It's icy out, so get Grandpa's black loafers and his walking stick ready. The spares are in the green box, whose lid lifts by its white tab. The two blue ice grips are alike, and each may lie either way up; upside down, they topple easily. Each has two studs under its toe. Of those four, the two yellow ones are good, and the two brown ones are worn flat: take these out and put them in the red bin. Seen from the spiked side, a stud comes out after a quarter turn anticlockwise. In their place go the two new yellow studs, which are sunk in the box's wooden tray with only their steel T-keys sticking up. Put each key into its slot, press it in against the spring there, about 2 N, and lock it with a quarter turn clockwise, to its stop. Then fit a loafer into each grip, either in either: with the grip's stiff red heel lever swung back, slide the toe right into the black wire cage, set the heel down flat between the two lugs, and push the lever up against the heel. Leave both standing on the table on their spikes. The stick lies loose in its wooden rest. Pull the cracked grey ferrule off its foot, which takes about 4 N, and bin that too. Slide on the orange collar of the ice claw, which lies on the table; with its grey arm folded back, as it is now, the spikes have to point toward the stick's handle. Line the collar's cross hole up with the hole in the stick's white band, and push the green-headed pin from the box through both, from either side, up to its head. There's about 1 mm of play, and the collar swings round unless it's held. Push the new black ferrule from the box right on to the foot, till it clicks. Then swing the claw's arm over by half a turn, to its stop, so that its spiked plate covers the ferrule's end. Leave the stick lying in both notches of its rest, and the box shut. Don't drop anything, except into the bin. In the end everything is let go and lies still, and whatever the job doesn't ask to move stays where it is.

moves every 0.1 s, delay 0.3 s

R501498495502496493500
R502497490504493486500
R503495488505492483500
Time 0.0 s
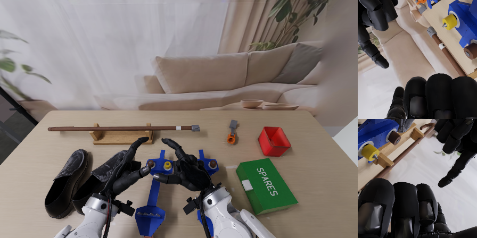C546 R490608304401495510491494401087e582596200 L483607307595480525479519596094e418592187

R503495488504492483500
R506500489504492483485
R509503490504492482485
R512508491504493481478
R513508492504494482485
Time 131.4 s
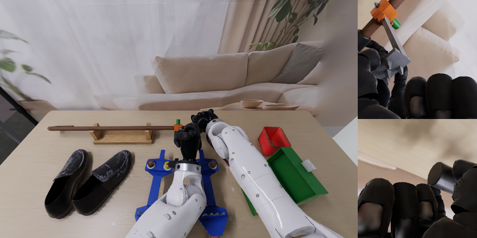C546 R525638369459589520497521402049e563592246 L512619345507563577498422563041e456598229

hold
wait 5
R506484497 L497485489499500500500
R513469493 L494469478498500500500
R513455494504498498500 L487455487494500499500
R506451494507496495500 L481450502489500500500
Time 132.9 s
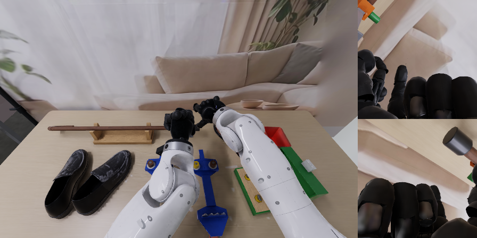C546 R528613365465590527507531405051e571593242 L500598345505580559501441581041e447600226

R495480495505497496500 L476495513494499500500
R491485493505496496490 L476494513494499500495
R488487489507495494490 L473500514490500501495
R484484486508494494495 L463496520489499502491
R489490490505496496500 L476497514493499501493
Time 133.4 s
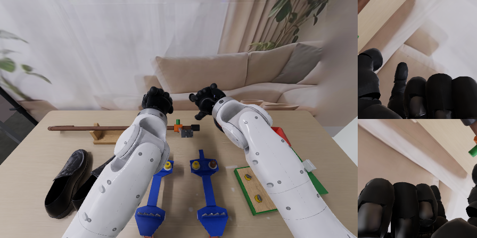C546 R524600362471589534517540410049e574592241 L486595352505590544501456590026e444598234

R487495489505496496481 L476501514494498501491
R482498485506495495481 L474510514490500501492
R476498481507494494494 L465510518488499501500
R485498487505497496500 L476505512493499501500
R484502486505497496483 L481512510494499501496
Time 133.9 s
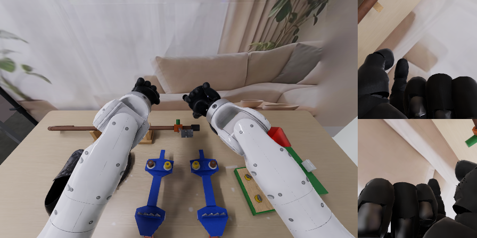C546 R516596356476587542529548417024e576593238 L473596360502596528502472596005e442594242

R481504484507495495483e507500494 L482524510492500500500
R475507479507493494500e507500493 L477529512491499501500
R485505486504496496505 L485518508494499501500
R487513489503498498496 L490520506495500500500
R489521490504498497500 L491528506495501500505
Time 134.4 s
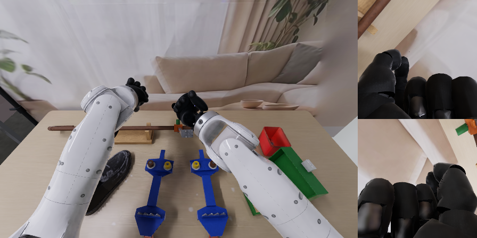C546 R507596350480584550539553425002e578593235 L463603365501599516501484599000e439591249

R486529487502497497500 L488535505494500501500
R491521491502498498500 L492525503496500501500
R495518495 L495520503497500500500
R496517497501499499500 L495518503
R497517497 L494518502498499500500
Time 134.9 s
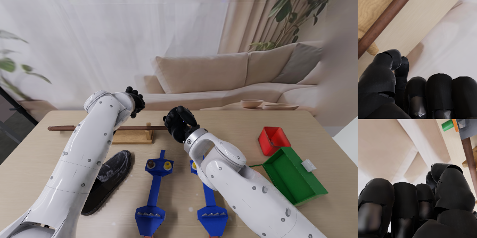C546 R500605344482582555546556431000e578595232 L457616368500600506502494600000e438589252

R497514497 L495515502497500501500
R498511498 L497512502
R498509498 L498509502
R499508498501500499500 L498509501499500500500
R498507498 L498508501
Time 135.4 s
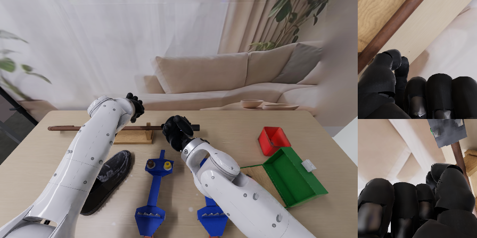C546 R499611343482581555547556432000e577595231 L456623369500600502501498600000e437588253

R499508498 L498508501499500500500
R499507499 L497508501
R499505499 L498505501
R499502500 L498502501
R500501500
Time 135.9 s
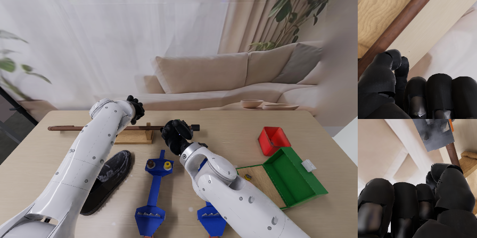C546 R498615342483581556548557433000e577596230 L455628369500600501502499600000e437587253

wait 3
R499507505 L500511500499500501490
R497514509 L500521500
R496518512 L500523499
R496518512 L501519498
R510511508 L503517495498500500500
